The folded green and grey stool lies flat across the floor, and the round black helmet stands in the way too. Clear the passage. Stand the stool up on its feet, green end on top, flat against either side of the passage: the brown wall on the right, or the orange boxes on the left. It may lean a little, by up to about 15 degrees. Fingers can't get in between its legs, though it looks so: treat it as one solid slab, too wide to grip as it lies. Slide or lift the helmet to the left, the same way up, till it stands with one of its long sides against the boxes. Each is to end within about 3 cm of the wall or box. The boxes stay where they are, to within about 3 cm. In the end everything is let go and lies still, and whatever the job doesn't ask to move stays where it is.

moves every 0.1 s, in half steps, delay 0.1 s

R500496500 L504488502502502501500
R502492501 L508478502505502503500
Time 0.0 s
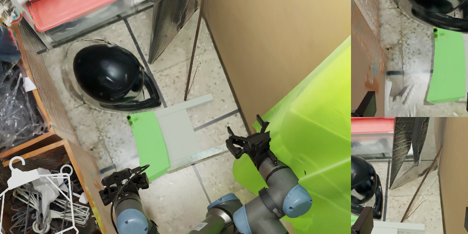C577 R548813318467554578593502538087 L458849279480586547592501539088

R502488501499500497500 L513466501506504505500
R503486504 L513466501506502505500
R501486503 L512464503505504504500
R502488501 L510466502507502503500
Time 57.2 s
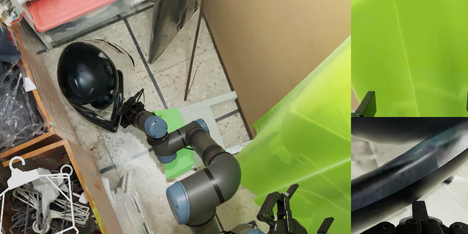C577 R447948357453579539564500577000 L569719260561533572573514433088

R486496469500494500500
R491496481
R486496482502494501500
R483496479
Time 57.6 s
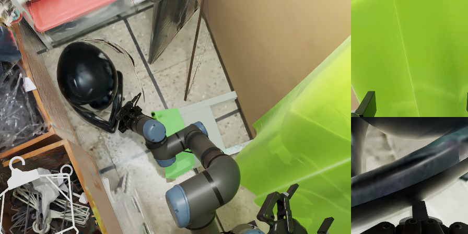C577 R445948352451579537561501579000 L569719260561533572573514433088

R477496474502494501500
R479498475
R485496484500496500500
R483496483500496500500
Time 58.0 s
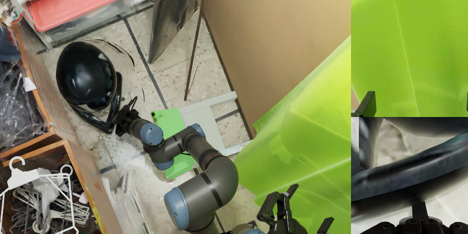C577 R441948348450579536559500581000 L569719260561533572573514433088

R481496484500494500500
R472496480500494500500
R471496482500494500500
R482500487
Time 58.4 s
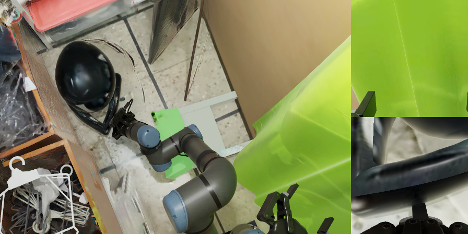C577 R437947345449579534556500583000 L569719260561533572573514433088

R481500489500496500500
R476500489
R469500486500494500500
R473500487
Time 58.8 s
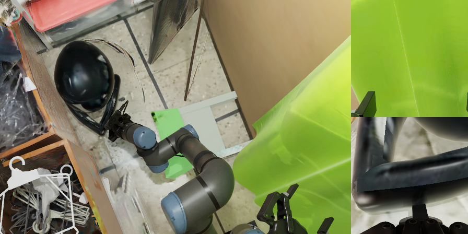C577 R433947343448579533554500584000 L569719260561533572573514433088

R476500489
R476500491500498500500
R477500492
R479500492500496500500
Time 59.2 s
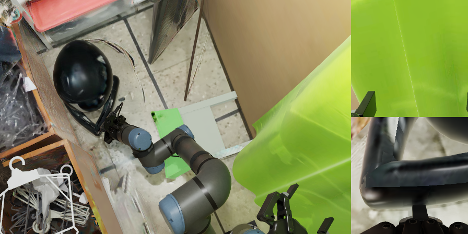C577 R428947341448579532553501585000 L569719260561533572573514433088

R481500493
R488500497
R488500497
R490500498
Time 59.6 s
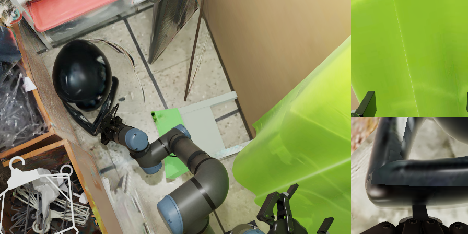C577 R425947339447579531551501586000 L569719260561533572573514433088

R486500496
R488500497
R490500498
R490500498500498500500
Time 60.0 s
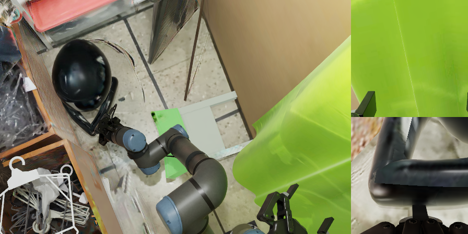C577 R423947339447579531551501586000 L569719260561533572573514433088

R492500498
R492500498
R494500499
R494500499
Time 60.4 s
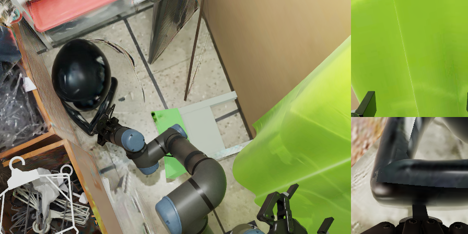C577 R422947338447579530550501586000 L569719260561533572573514433088

R494500499
R494500499
R494500499
R496500500
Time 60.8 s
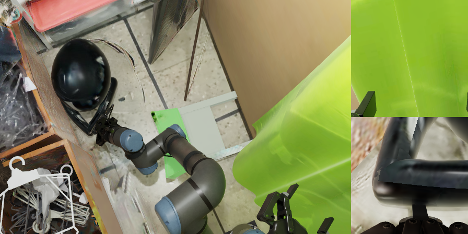C577 R421947338447579530550501586000 L569719260561533572573514433088

R496500500
R496500498
R495500497
R494500499
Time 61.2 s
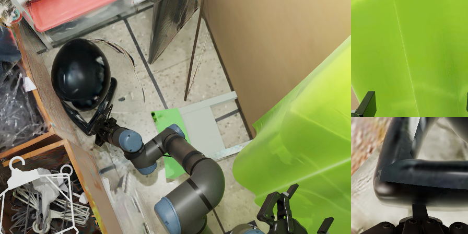C577 R420947338447579530550501586000 L569719260561533572573514433088

R494500499
R496502500
hold
hold
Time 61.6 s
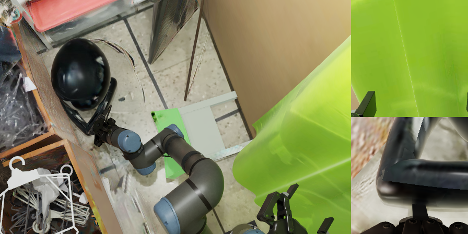C577 R419947338447579530550501586000 L569719260561533572573514433088

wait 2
R510492498
R518484495501502498500
R526478492
R528476493499504497500
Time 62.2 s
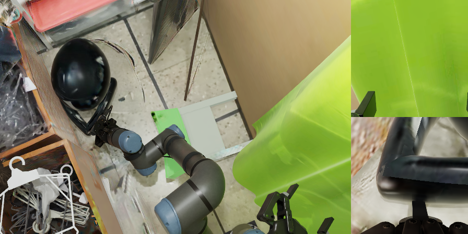C577 R420946337447579531551500586000 L569719260561533572573514433088

R528478491
R528476493499506497500
R526478492
R526478492498510495500
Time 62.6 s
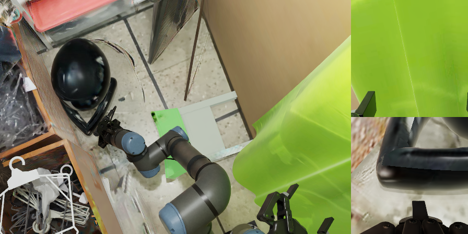C577 R425942336449580532553500585000 L569719260561533572573514433088

R527480489496512494500
R528480491495518491500
R529480489495516491500
R524484491496514494500
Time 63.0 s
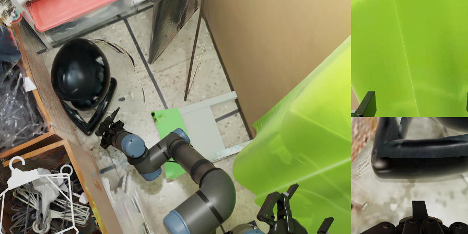C577 R430939334455583534560499580000 L569719260561533572573514433088

R525484490494516493540
R525484490495518491540
R527480489494520489540
R524480491495518491540
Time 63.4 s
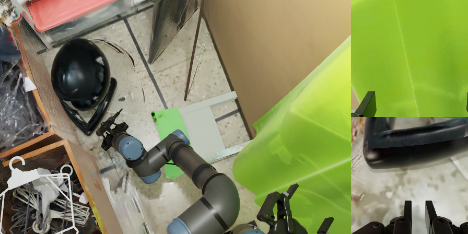C577 R434936332463586535568499574021 L569719260561533572573514433088

R525480490495520491540
R525480490495520491540
R527480489494522489535
R519486491495516491523
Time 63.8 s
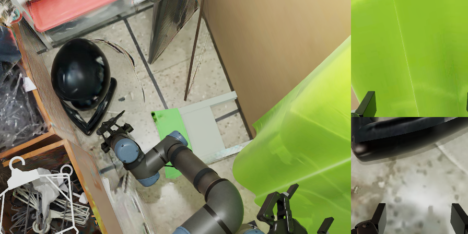C577 R439934330473589536576496565071 L569719260561533572573514433088

R521488492495518491510
R524488491495520491500
R530484488493526488500
R519488491495516491500
